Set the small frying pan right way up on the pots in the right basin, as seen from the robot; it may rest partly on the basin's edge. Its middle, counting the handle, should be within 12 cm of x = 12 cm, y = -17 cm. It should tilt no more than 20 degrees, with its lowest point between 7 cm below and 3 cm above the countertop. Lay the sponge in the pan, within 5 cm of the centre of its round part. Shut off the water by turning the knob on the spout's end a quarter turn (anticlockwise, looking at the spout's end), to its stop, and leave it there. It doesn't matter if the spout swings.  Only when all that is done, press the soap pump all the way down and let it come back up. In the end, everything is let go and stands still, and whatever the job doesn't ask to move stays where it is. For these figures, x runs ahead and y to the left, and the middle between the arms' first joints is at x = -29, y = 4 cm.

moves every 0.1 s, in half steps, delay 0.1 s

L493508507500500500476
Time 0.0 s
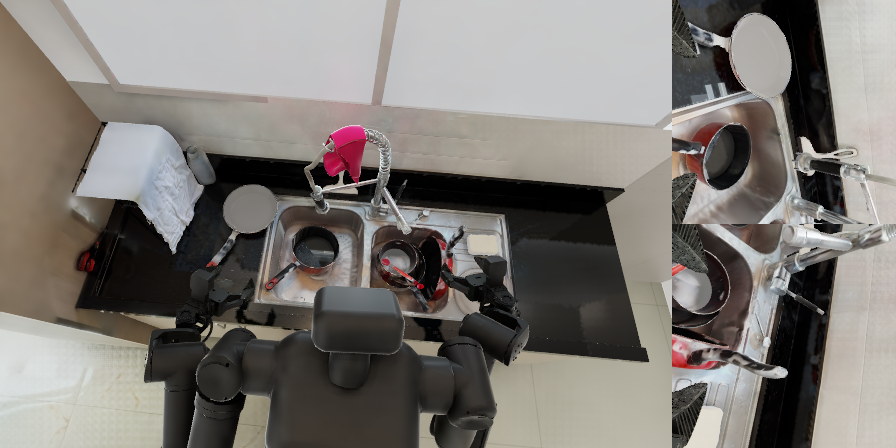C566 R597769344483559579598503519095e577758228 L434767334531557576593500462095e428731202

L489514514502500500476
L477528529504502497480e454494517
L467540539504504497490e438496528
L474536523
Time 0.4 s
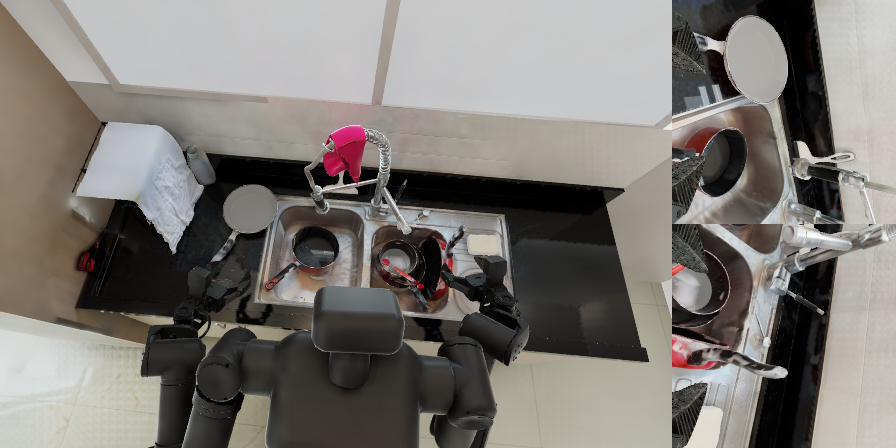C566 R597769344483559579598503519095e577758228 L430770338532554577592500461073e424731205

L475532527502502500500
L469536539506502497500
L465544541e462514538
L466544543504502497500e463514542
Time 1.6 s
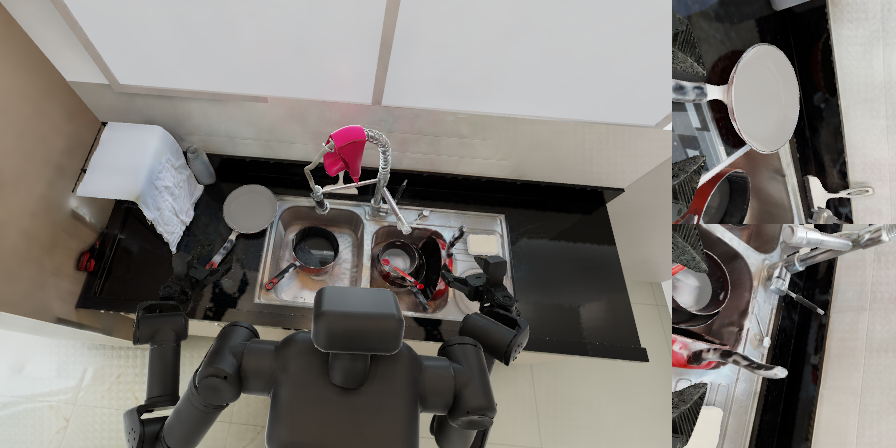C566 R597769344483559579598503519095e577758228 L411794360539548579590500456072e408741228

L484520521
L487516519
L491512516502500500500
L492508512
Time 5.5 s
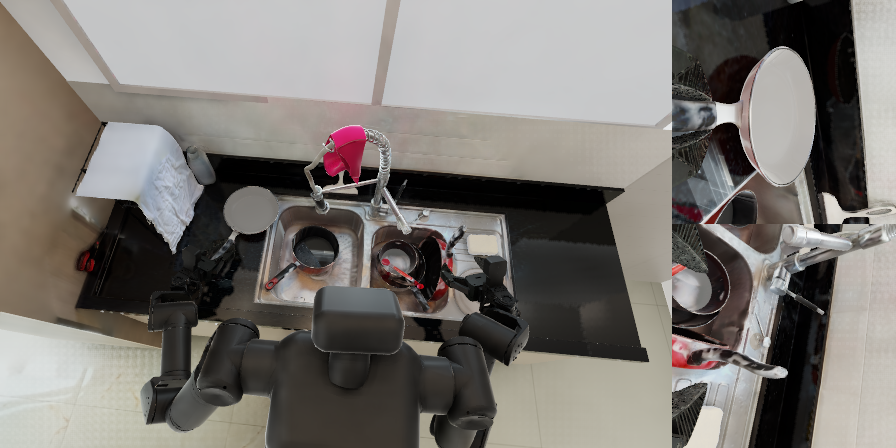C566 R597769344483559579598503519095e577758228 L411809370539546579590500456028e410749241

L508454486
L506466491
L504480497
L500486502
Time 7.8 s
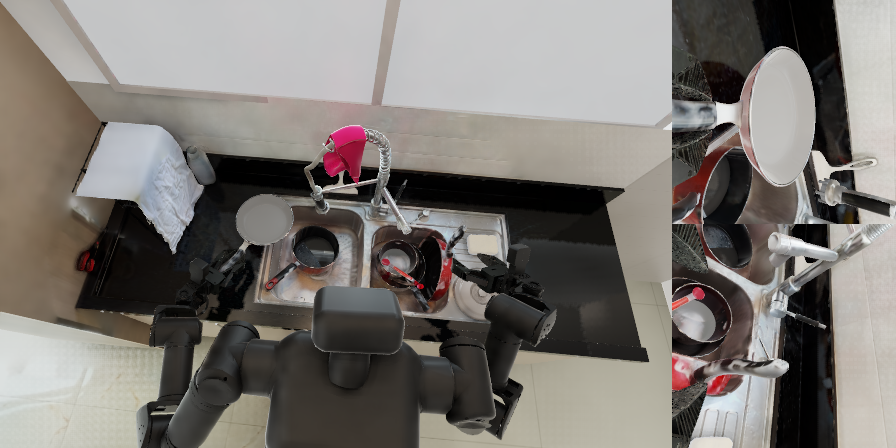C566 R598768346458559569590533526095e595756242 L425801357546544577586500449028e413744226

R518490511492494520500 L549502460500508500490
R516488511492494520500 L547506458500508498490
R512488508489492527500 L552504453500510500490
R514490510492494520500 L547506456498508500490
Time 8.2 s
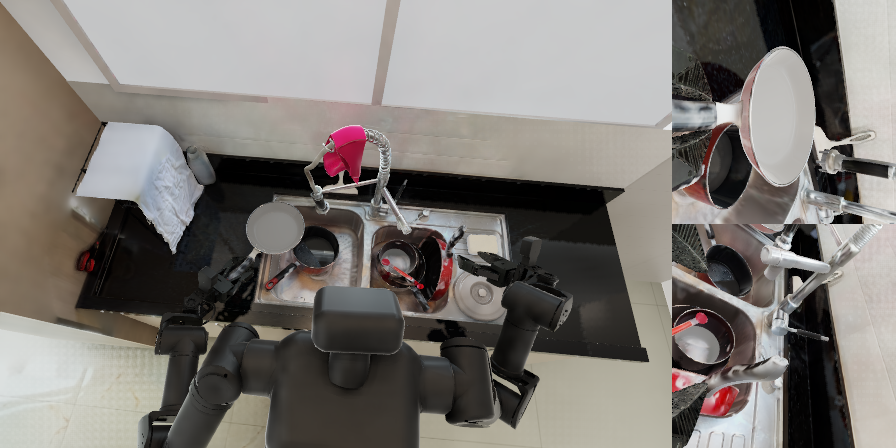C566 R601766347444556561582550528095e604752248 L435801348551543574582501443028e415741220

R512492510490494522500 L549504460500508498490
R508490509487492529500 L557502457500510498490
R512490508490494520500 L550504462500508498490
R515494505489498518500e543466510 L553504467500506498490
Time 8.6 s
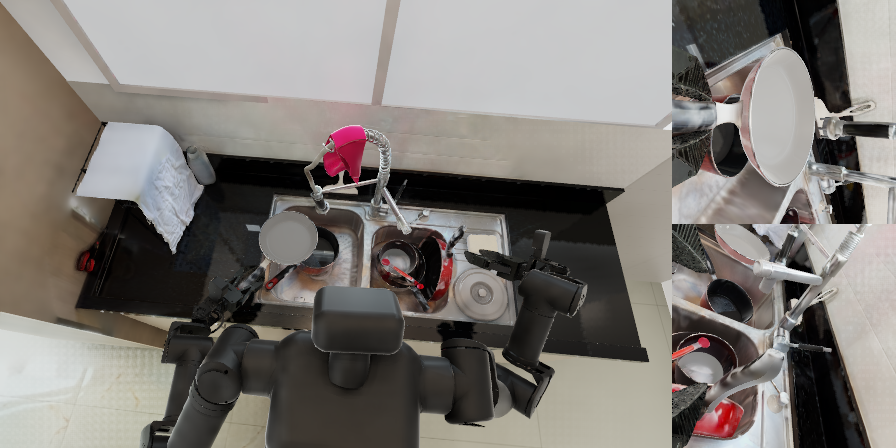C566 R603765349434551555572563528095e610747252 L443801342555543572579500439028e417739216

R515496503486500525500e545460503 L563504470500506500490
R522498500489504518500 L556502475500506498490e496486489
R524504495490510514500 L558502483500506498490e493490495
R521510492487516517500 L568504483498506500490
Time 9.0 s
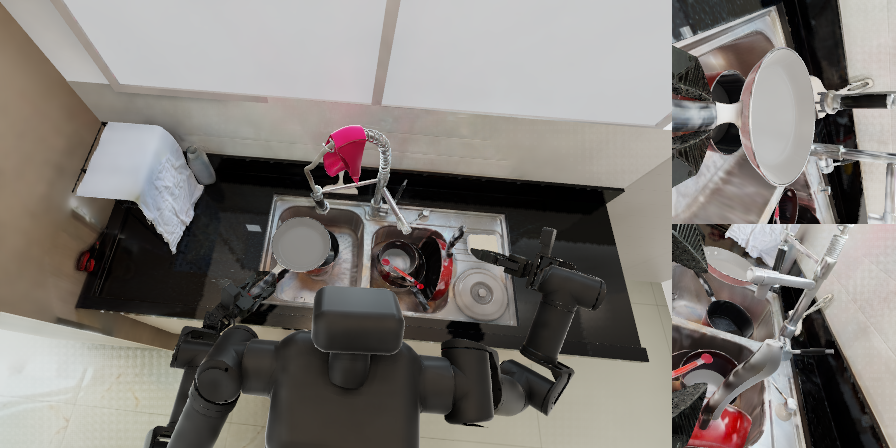C566 R605765349428545552562575523095e618741253 L453801338557542570577501437028e418737213

R526510489488514512500 L561502486
R530512484488516512500 L559502491500504498490
R526516485487522515500 L568504493
R526516485486520513500 L564500494500504498490e497504507
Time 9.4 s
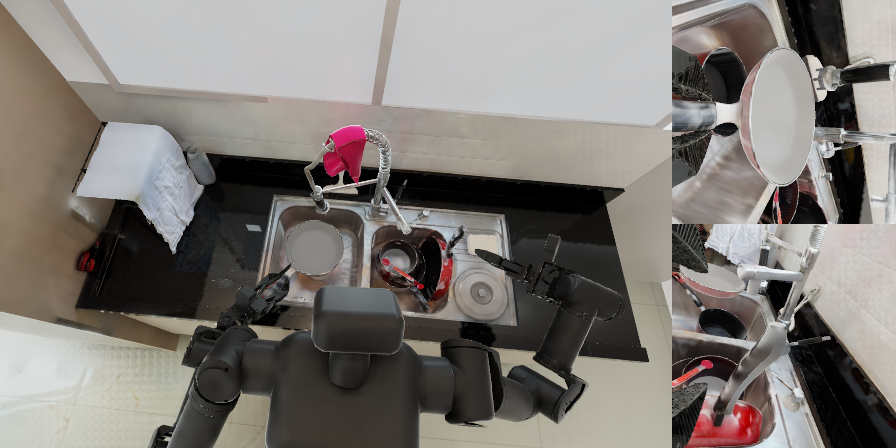C566 R609768348430542557557582509095e621737249 L465802336559543569576501435028e419737213

R525516483486520513500 L564498496e494504509
R527518483487522515500 L572502494498506500490
R525516483488518512500 L566498493500506498490
R522516486488520512500e500496480 L563494498
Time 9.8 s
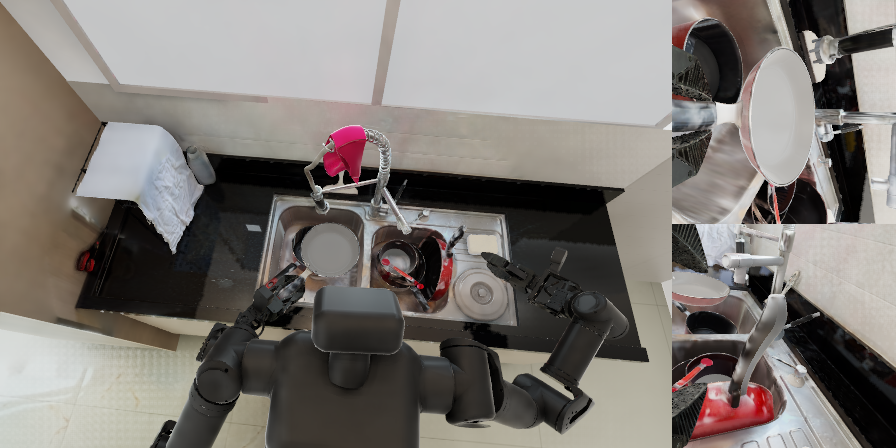C566 R614772345435542563550587493095e622736245 L478802335560543567574500433028e420739214

R524518485487522515500 L571500497500504500490
R523520483486518513500 L566498495
R519516492488520510500 L565496498
R522516496487524509500e503488461 L571498497500504498490e503518518
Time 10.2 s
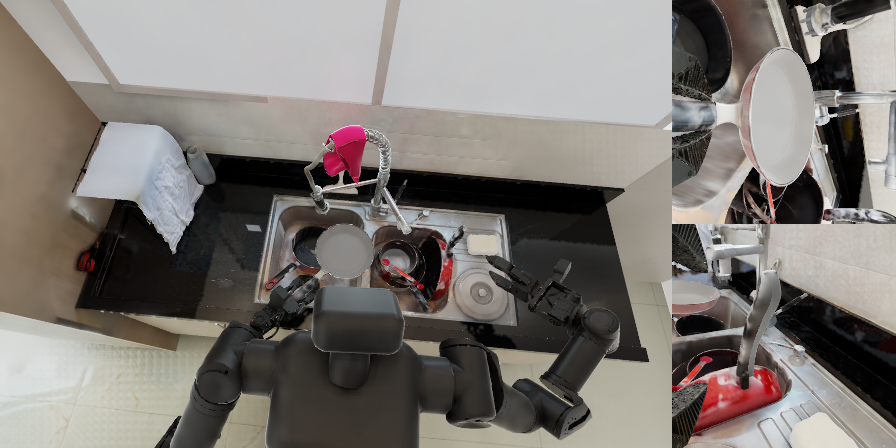C566 R618775343441544567541588478095e621736242 L489803334561543566573501432028e422742215

R517516495489520508500e512476455 L564496496e496514521
R513534491482514501500 L565498498
R513532506481520497500 L573502498
R508520509485516499500 L565500498500504498490
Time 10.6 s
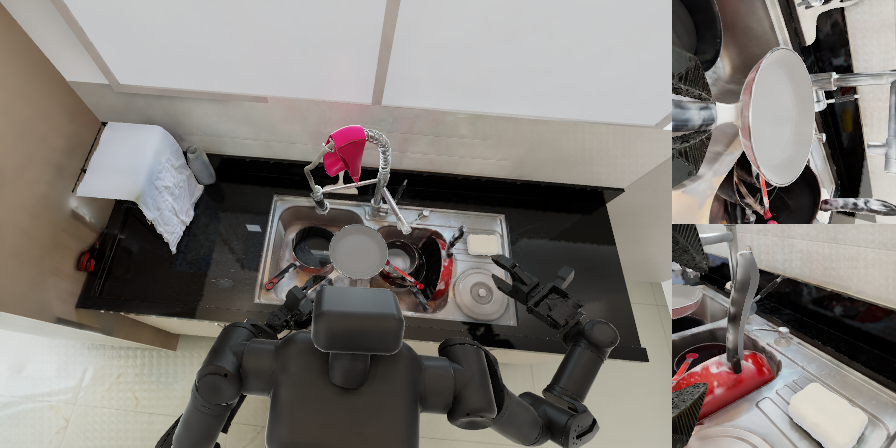C566 R623779344451549572534587464095e621734235 L502803334562543565572500431028e424745219

R502520512485516497500e500492478 L563502500e511522524
R511526524482520491500e497496482 L568508503e514526530
R501522516484514493500 L563504498
R502518520487514494500 L563504500
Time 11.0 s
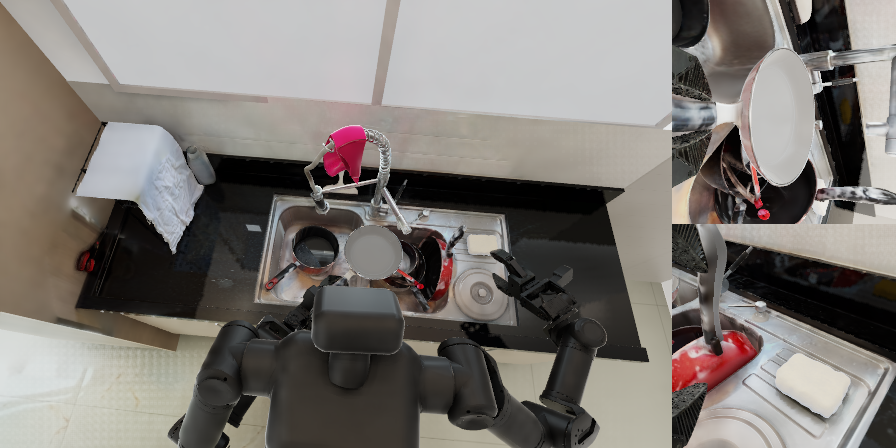C566 R626785348465561571532579447095e620735232 L515804334563543564571500430028e429751223

R507522525484520493500 L570510503
R503514524489516494500 L564506502e515522534
R501514526489516494500 L564506502e509522539
R510520531482520493500 L570510503
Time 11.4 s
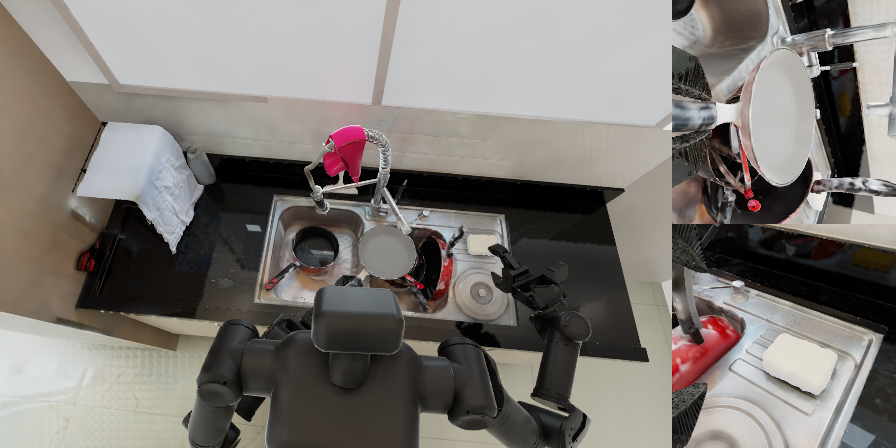C566 R628789351477570567528571436095e618737232 L525806335563543565572499430028e433754227

R501514526489514494500 L561508500
R504514530488516492500 L553512502
R513524534480524490500 L552520504e514520542
R506522544480526490500 L549526501498502502490e507518546
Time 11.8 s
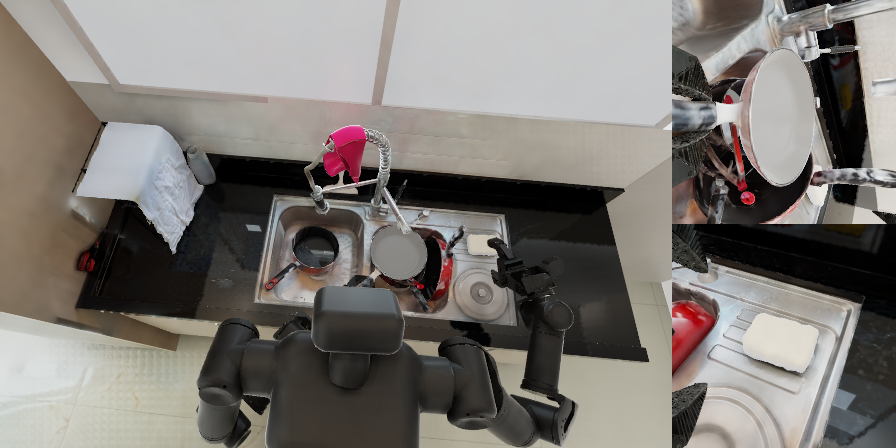C566 R632795355492580559522559422095e616741237 L536809336563543565572499430028e438758233

R507520548482526489500 L537530501499504504490
R504520544484522491500 L520534498
R504516540486518492500 L510528498498502502490
R504514532489516494500 L504524499e488506531
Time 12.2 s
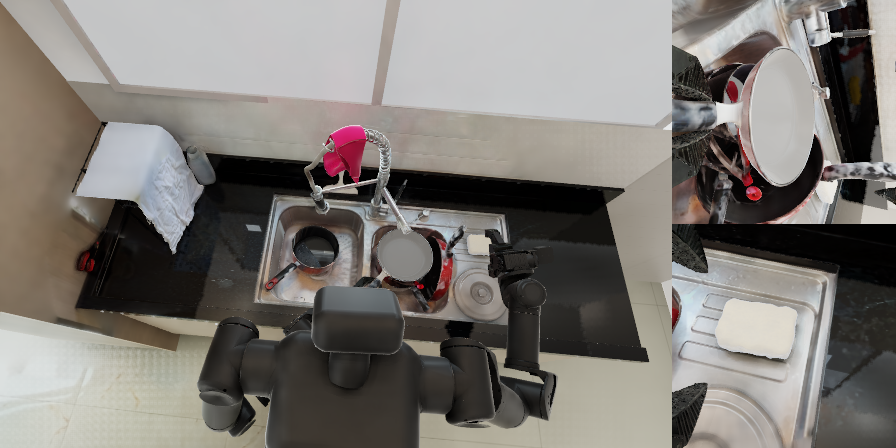C566 R635801362509588546511545411095e613745248 L541815336563545563571500430028e440760239

R498504523496508499500 L506512499e482506532
R499504518496506499500 L506508499501502504490
R507508515493508497500 L508506498
R501508518493508497500 L506508497
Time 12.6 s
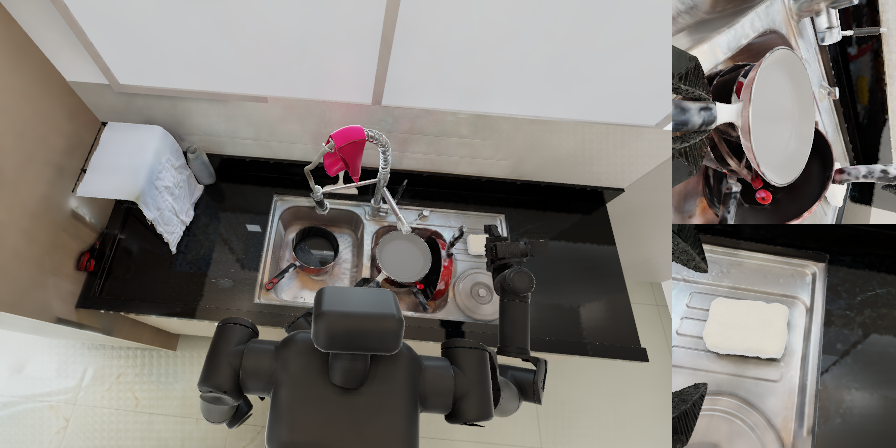C566 R636803365515591539505539408095e611747255 L541819336562547563571500430028e438761243

R501504514495508497500 L504506499e488502523
R499504515498506498500e508492519 L506506499e485502525
R500504510e512488512 L506502499500502502490
R506502509497502496500 L506502497
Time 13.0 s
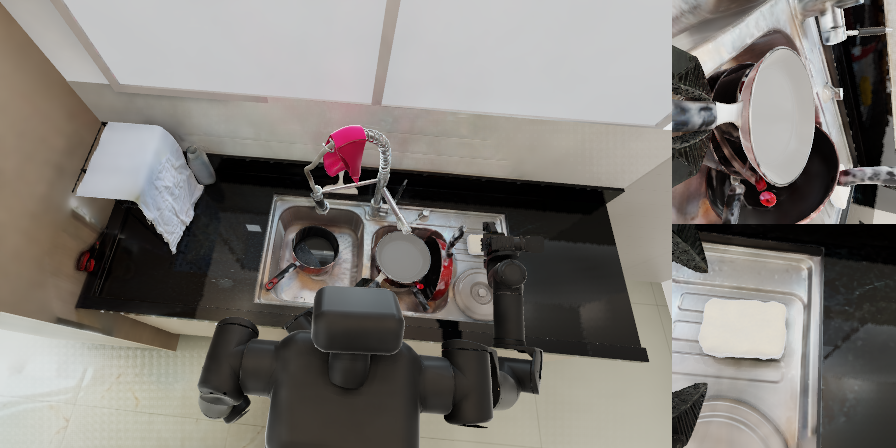C566 R636805367518592535501535406095e610747260 L541821336562547563571500430028e436761246

R506504509495504497500 L504504499
R502504510496504499500 L506504499e493502516
R502500508 L506502499e493502516
R499498506 L504500497
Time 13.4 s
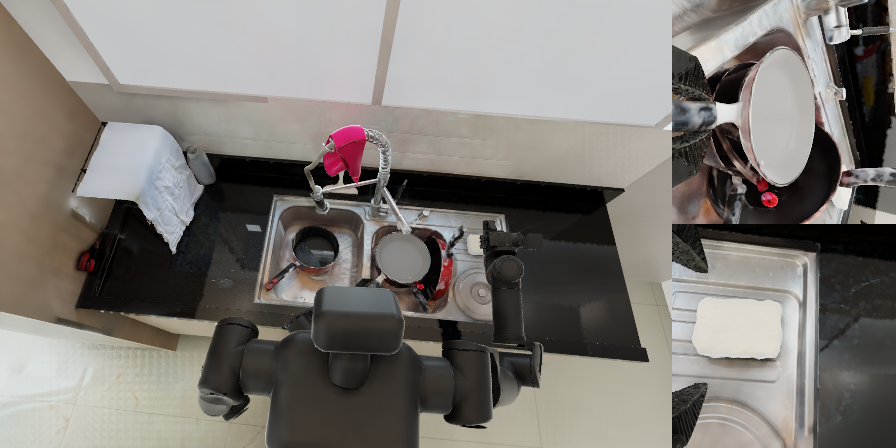C566 R637806368521593531499532405095e611746262 L542821336561548563572500430028e436762247

L504500497
L504500497
L504500497
hold
hold
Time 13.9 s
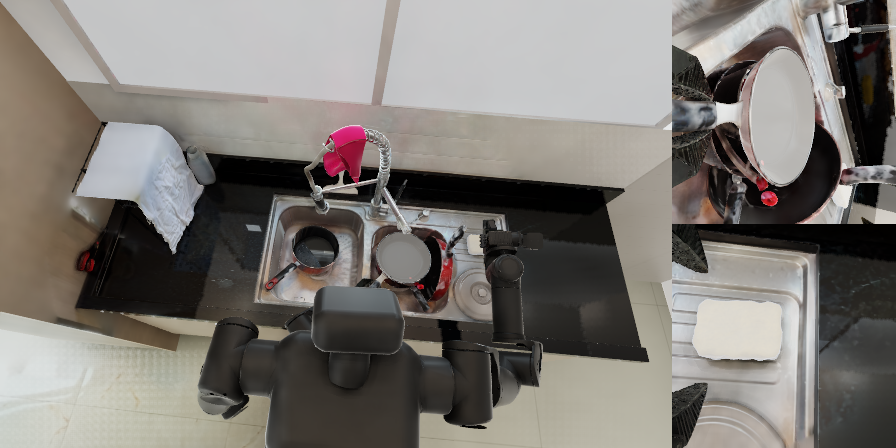C566 R637805368520593531499532405095e611746263 L542821336562548563571500430028e435762248

hold
R503508504498500500500 L500500500500500500520
R505518505494500501500 L500500500500500500520
R510534510488500502500 L500500498498500500518
R515546513484502503500 L497504496498502502509
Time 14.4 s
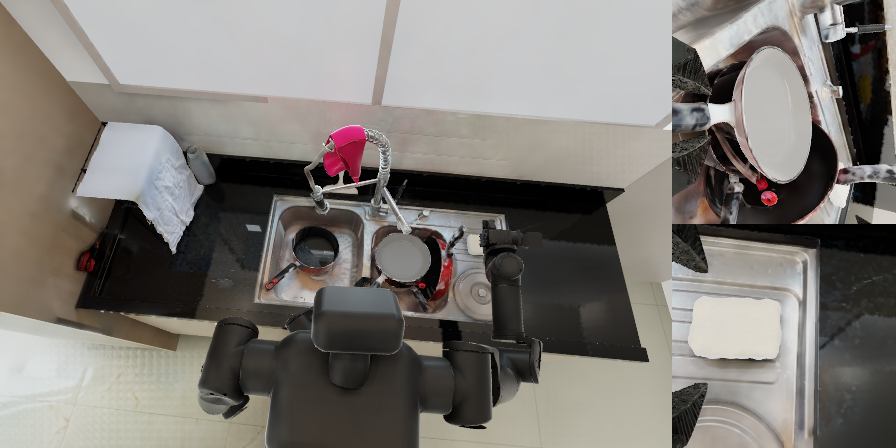C566 R638809369520594528498529404095e610745266 L542821337562547563571500430042e435762248

R516548517486502503500 L497504496e489500514
R514546520489500504500 L498504498e487500517
R509538515493500503500 L498494498
R506526511 L495488495
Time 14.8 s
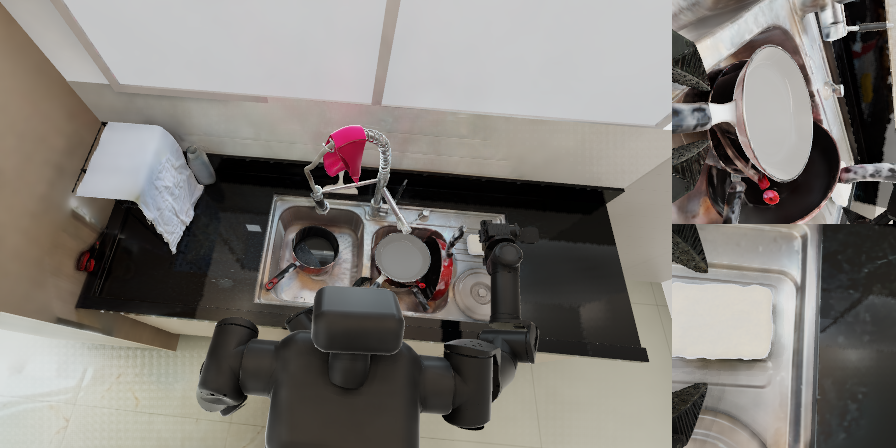C566 R641819371518597519497520402095e609743276 L542820336562548562571500429047e434762249

R503518507 L490472490
R503512504 L483462487
R500504502500500500460 L475448486498498500540
R498502500500500500460 L466442484496498503540
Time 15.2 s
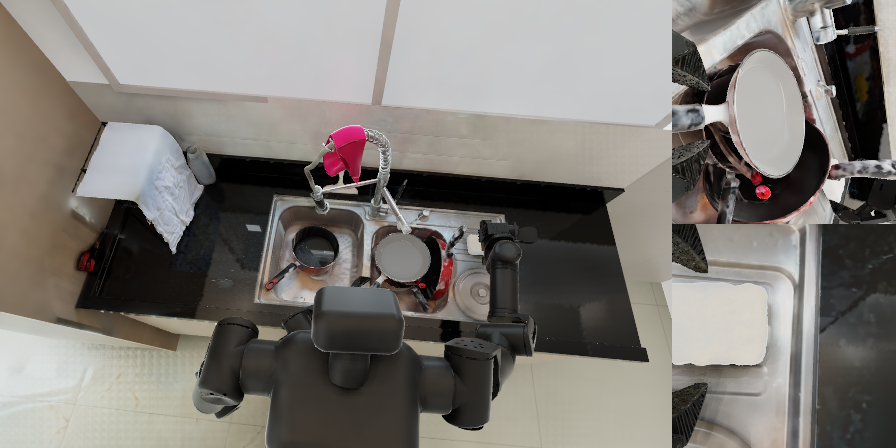C566 R642822372518597518497519402093e608742279 L540814335562548562571501429051e431760248

R498500500500500500460 L473452487496500501539
R500500500500500500460 L469454488498500500522
R500502498500500500460 L461450485497500505510
R500502498500500500460 L459446486495500505500
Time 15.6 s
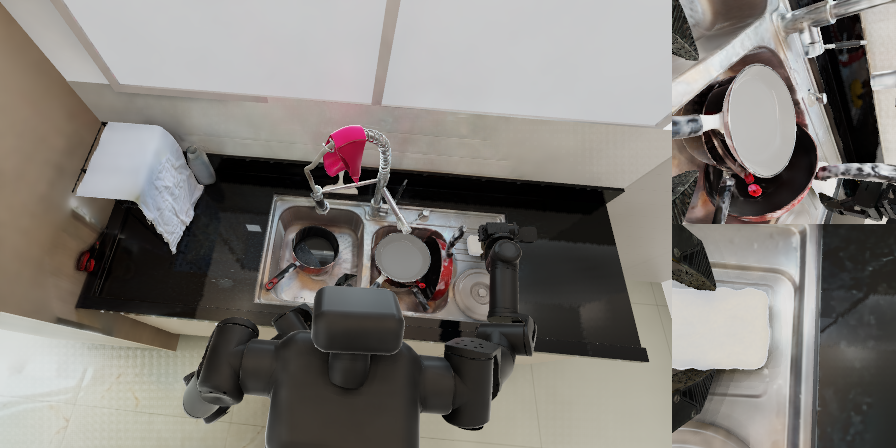C566 R642822373518597519497519402066e608742279 L533804333561550562571500430094e425758245

R500502498500500500460 L459442488
Re510494498 L455442488496500503500
Re510492498 L455444486495502505500
L457440488497500505500
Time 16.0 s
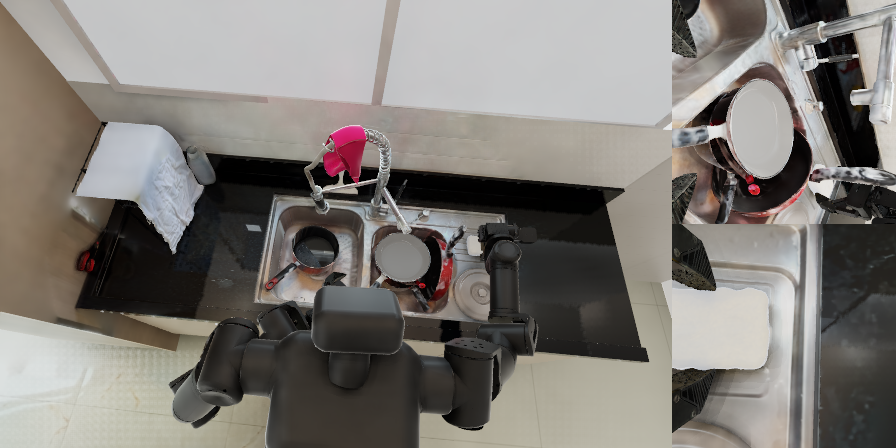C566 R642823373518597519497520402066e609742279 L524793330559554560571500430096e419755243

L457440488497500505500
L474462491
R500492498 L483476495
R499486496 L486484489496502501500
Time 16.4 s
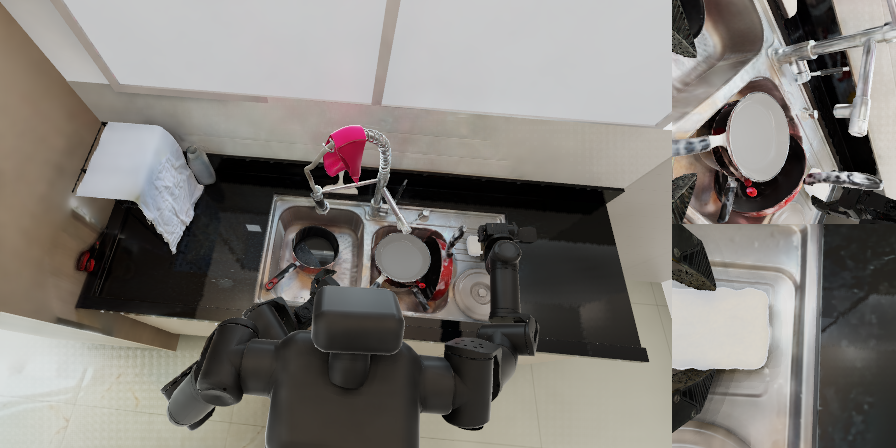C566 R642822372518597518497519402066e609741278 L517783329558556559571500430096e416753242

R502468489 L490488492
R503454485506500499490 L497494496
R506466491506500499490 L503500493
R504476487504500501490 L505500493
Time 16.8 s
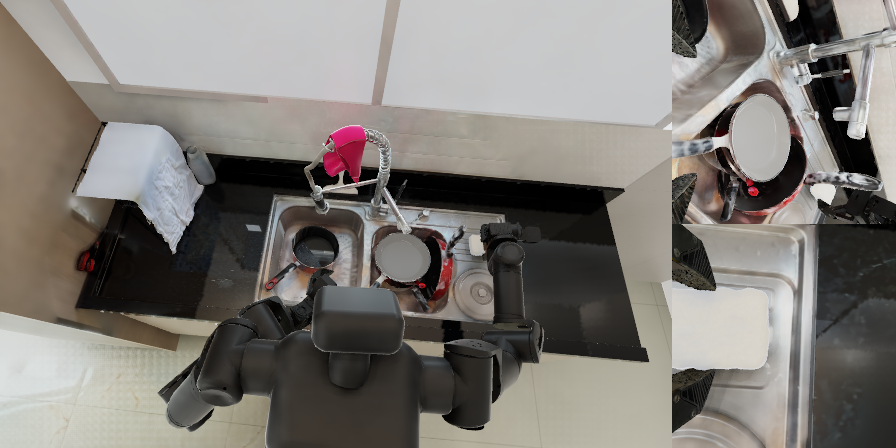C566 R642816371518596520497521402066e612742274 L515781329558557559571500430096e415752242

R504472487506502501490 L503500493
R506470489506502499490 L503500493
R502478489e520490476 L504500497
R503482493504500501490e521488480
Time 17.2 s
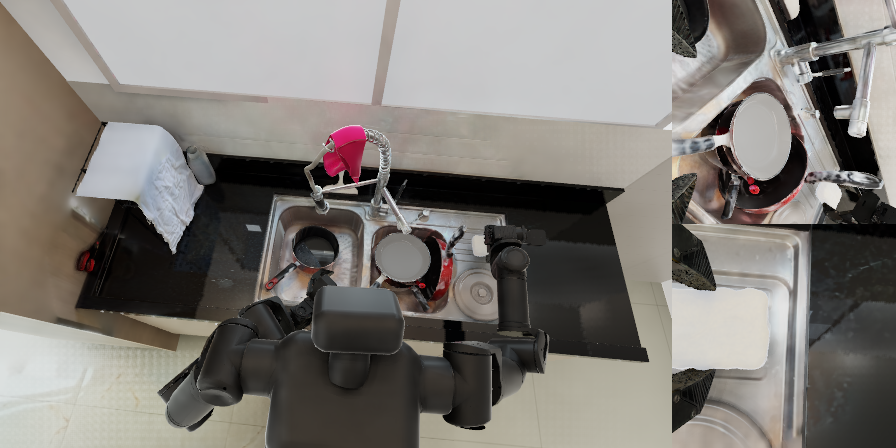C566 R642811368518596523496524403066e614742269 L516781328558557558571500430096e415752242

R505486495 Le490498512
R501492494 Le488498512
R499488496502500500490
R501488496
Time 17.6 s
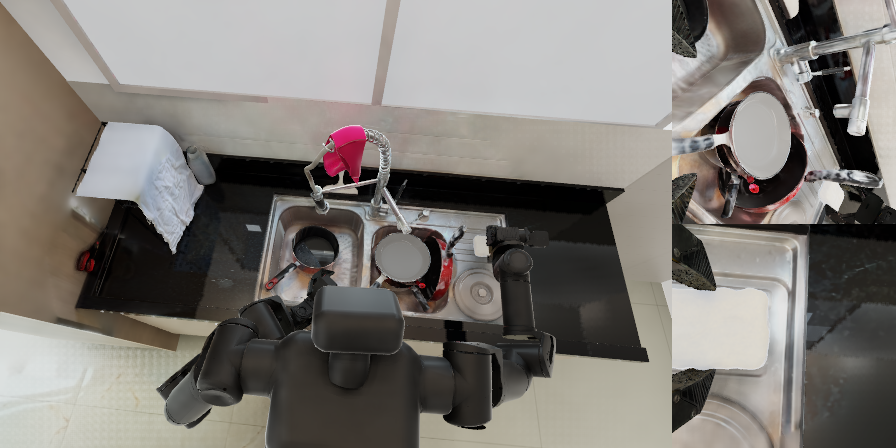C566 R642809367518595525497526403066e616740266 L516781328558557558571500429096e414752243

R501488496504500499490
R501488496e518486486
R502492498e519484490
R504496497
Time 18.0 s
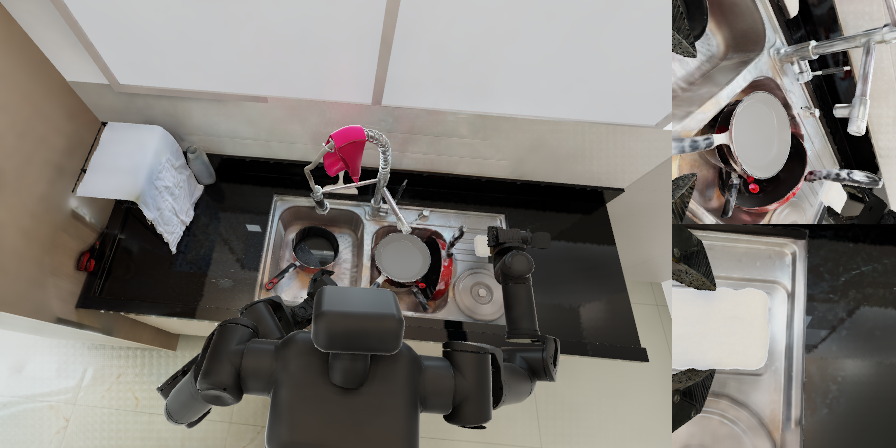C566 R642807366518595526497527404066e617740264 L516781328558557558571499429096e414752243

hold
hold
hold
R491498494503498504490
R485496485505494503490
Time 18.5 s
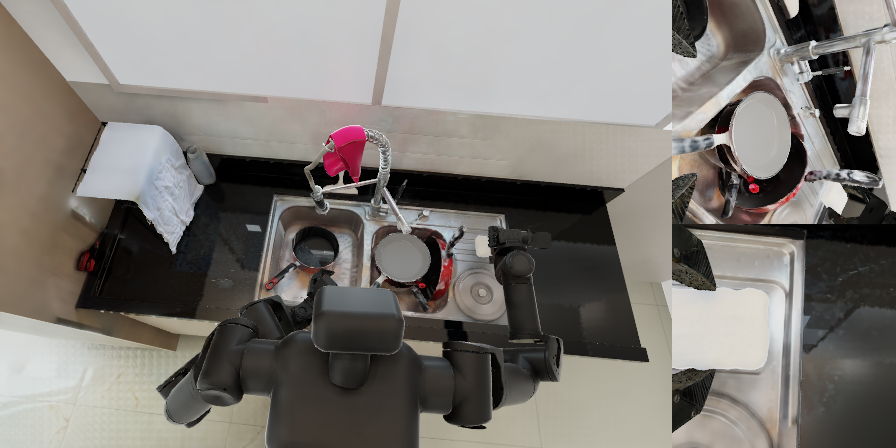C566 R642806366518595527497528404066e619738262 L516781328558557558571500429096e414752244

R476494460507490505490
R465492444510486508490
R481498455503490506490
R479500453503490504490
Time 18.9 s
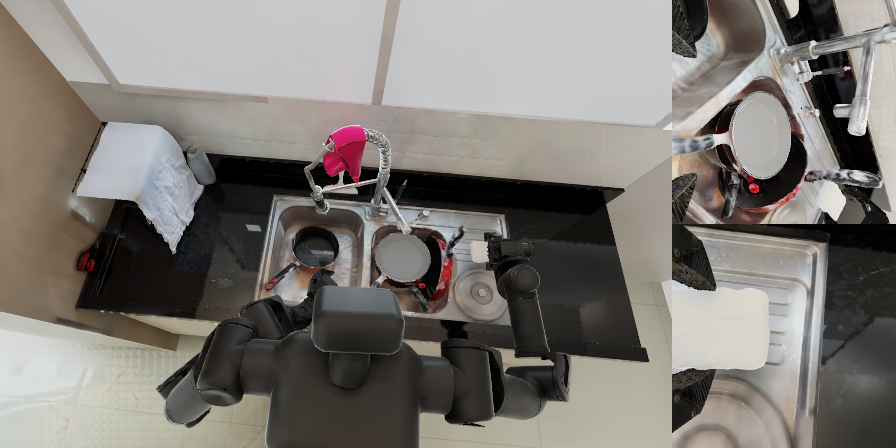C566 R636805358511594533504533406066e621737250 L516781328558557558571500429096e414752244

R466490450509486506490
R459494437508484509490e509476417
R479500455503492504490e507482450
R472498461500492502490
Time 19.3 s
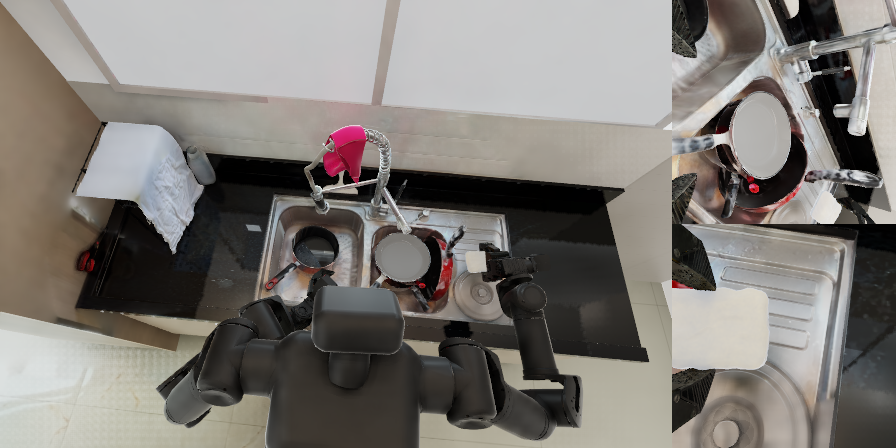C566 R630803351504592539510539408066e622735239 L516781328558557558571500429096e414752244

R454490460505488503490
R444492454505486505490
R439494459501488504490
R435492468498490500490
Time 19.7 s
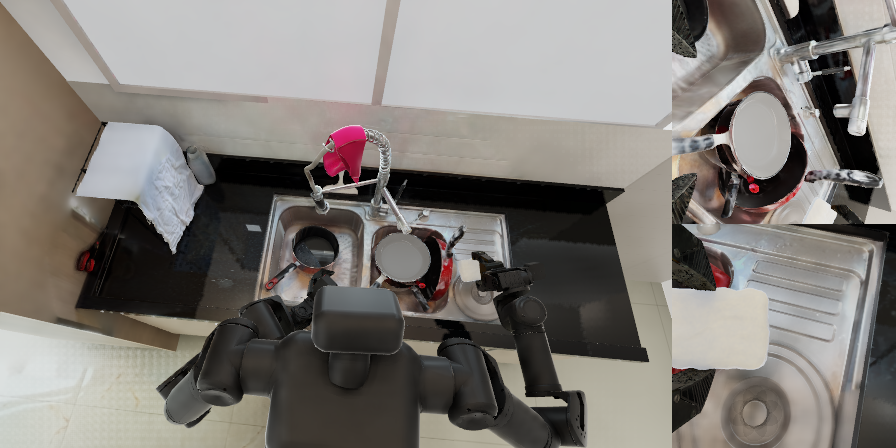C566 R621801343498591542517541410066e621733231 L516781328558557558571500429096e414752244

R432490474498488498490
R456496484498492500490
R455496488498494500490e487512494
R440494487496494499490e485516499
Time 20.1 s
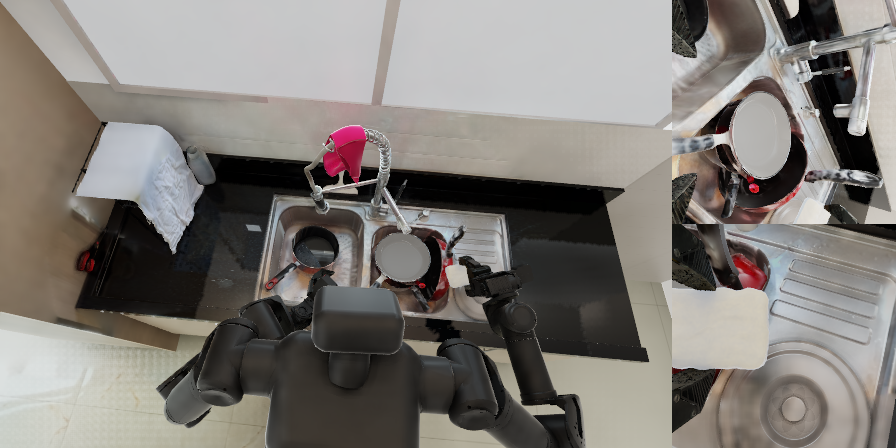C566 R609799338497592540524539411066e619734227 L516781328558557558571500429096e414752244

R421490491498492498490
R451492497500494498490
R448500504500494498490
R439504510497494496490
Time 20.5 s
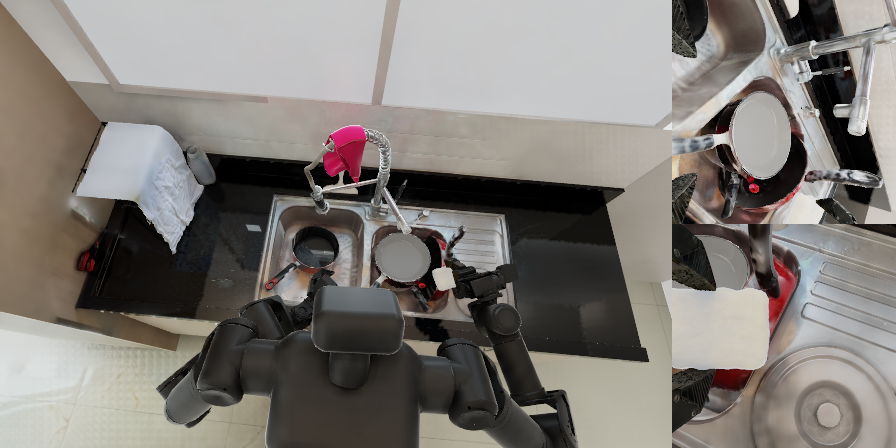C566 R599798337497593538528537411066e617736228 L516781328558557558571500429096e414752244

R427502510498492498490e502512532
R435508525502492498490e502514542
R439516532501490496490
R440520536499494496490
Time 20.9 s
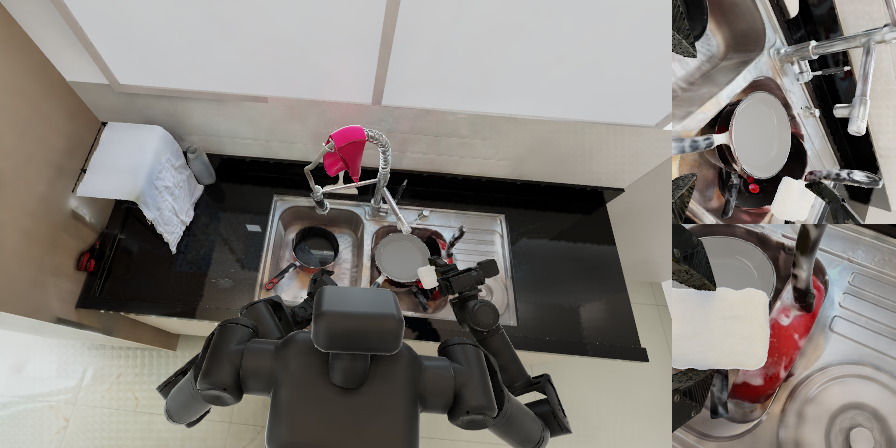C566 R586801339497593536533535412066e615740234 L516781328558557558571500429096e414752244

R443522543501496496490
R442524550504494497490
R444528549502494498490e475526560
R464516533e490512543
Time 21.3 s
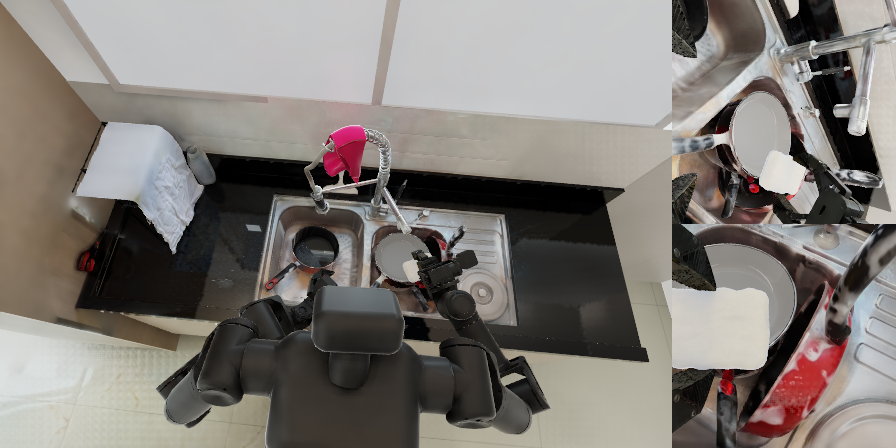C566 R575806347499593536537534414066e610747244 L516781328558557558571500429096e414752244

R470518534502496498490
R467530539503496495490
R462530534
R471530528
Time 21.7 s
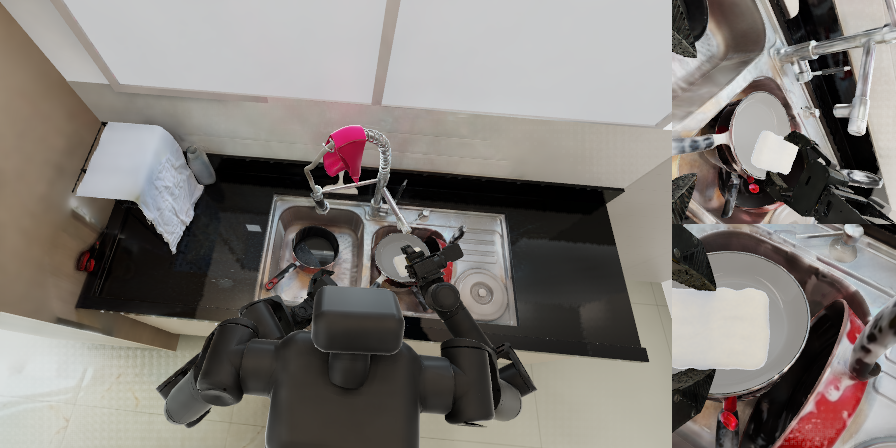C566 R569812354501593537540534415066e606750251 L516781328558557558571500429096e414752244

R482530524
R487528517500498498490
R490518512
R494516509
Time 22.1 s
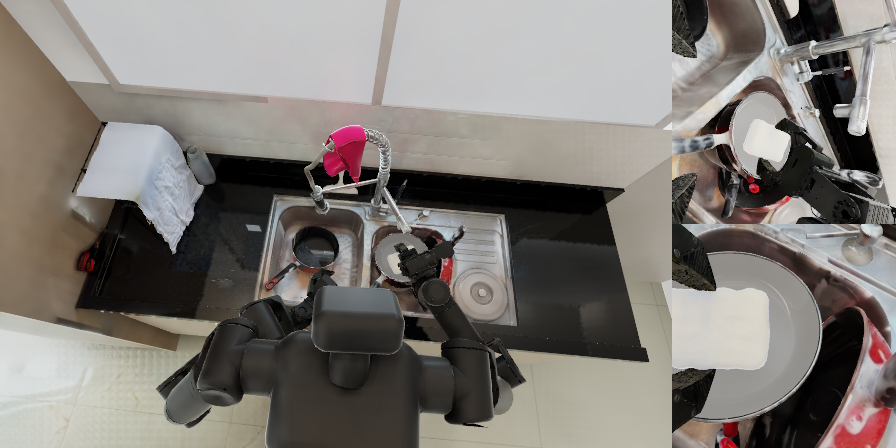C566 R565818358501593537542533415066e602753256 L516781328558557558571500429096e414752244

R496516509e504498509
R497514507e506496509
R501510504
R503510504
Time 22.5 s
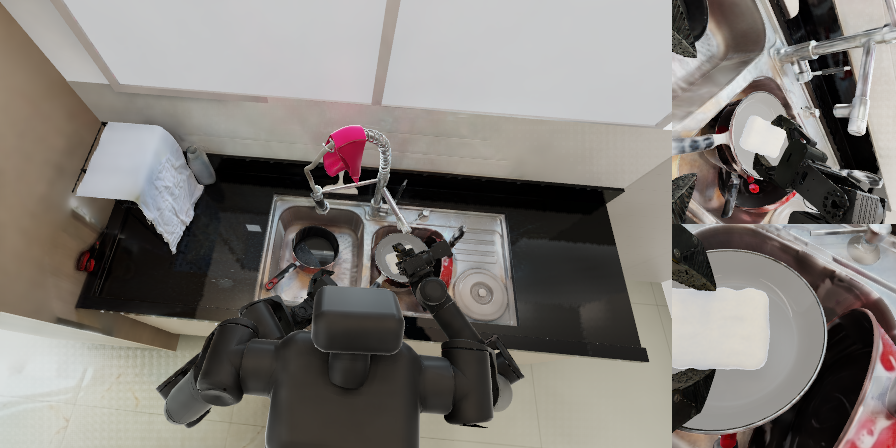C566 R565820359501593537542534416066e602753257 L516781328558557558571500429096e414752244

R500508502
R498508502
R499510504
R498508502
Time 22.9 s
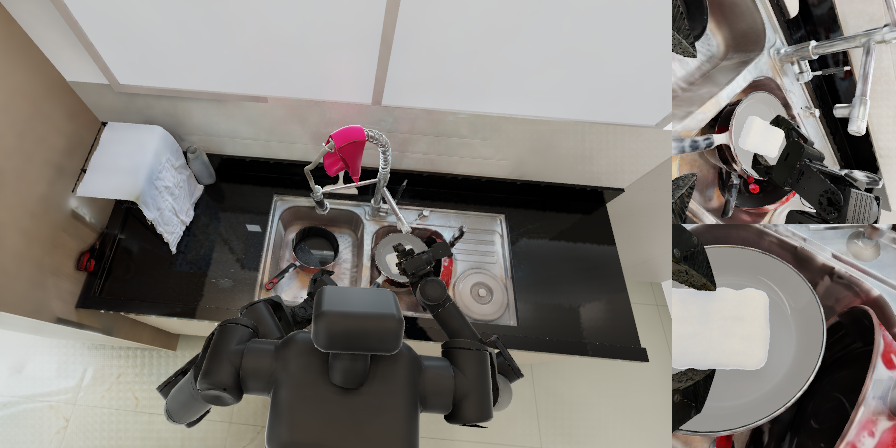C566 R565822359501593537542534415066e602753257 L516781328558557558571500429096e414752244

R498504500
hold
hold
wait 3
R498500500500500500520
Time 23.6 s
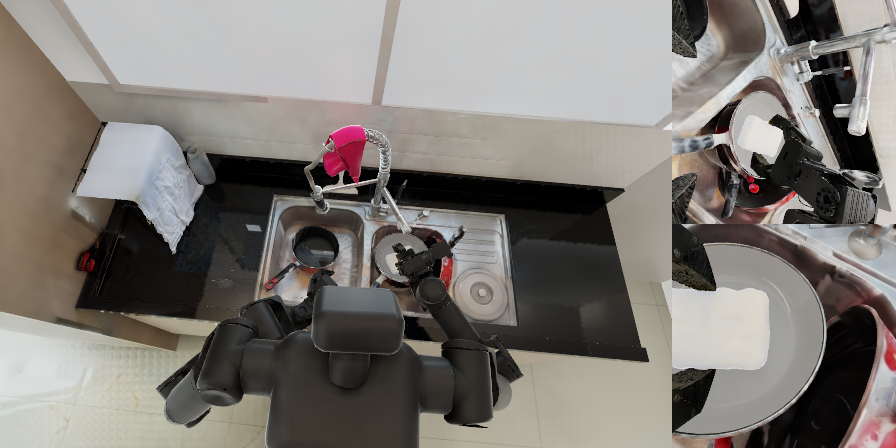C566 R565823359501593537542534415066e601753258 L516781328558557558571500429096e414752244

R498500500500500500520
R500500500500500500517
R502500502500500500508
R502492500
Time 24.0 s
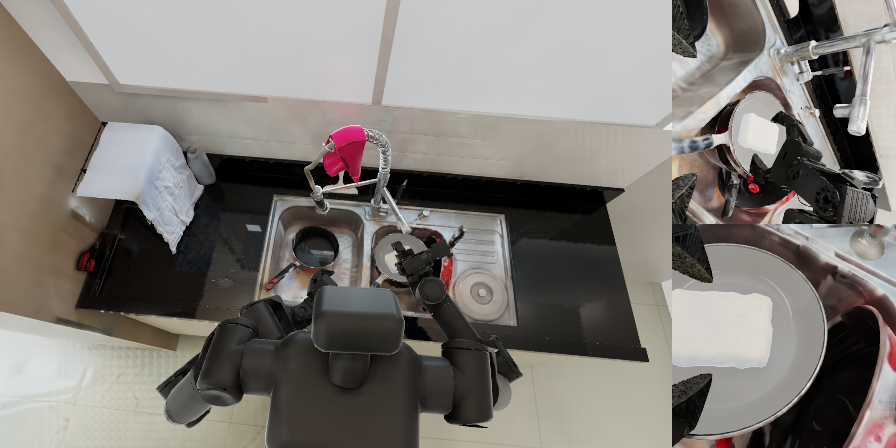C566 R565823359501593537542533416084e601753258 L516781328558557558571500429096e414752244

R502484498
R501468496
R502460491502500502500
R502448491509500504474
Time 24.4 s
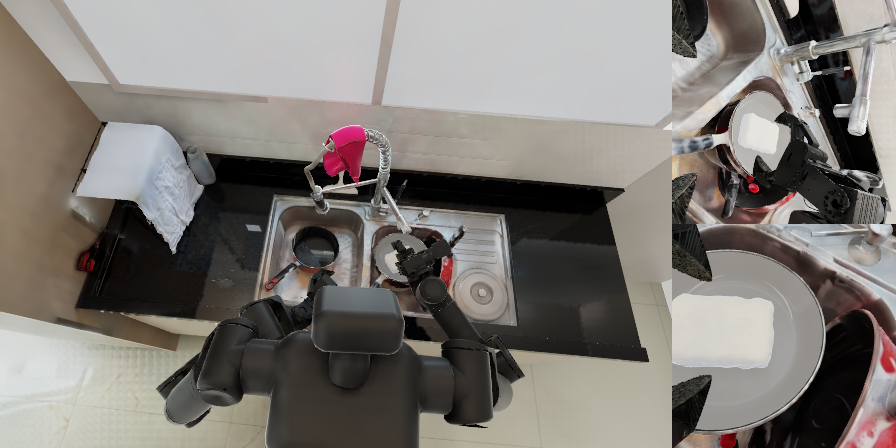C566 R564819359500593538542534416084e603752257 L516781328558557558571500429096e414752244

R504446489511500506474
R502448491518498511479
R503450493523498514492
R508456488525498515500
